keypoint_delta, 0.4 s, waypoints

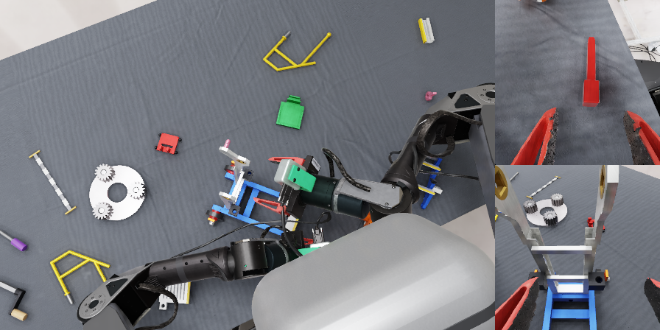R 43 709 139, -81 49 31, 36 1 93, 79. L 148 879 -1, 64 77 4, 10 -4 -99, 46. Camera 923, 0 97 23, 100 0 0

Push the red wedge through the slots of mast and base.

R500500500502500504499500496 L526528502500500503502500494
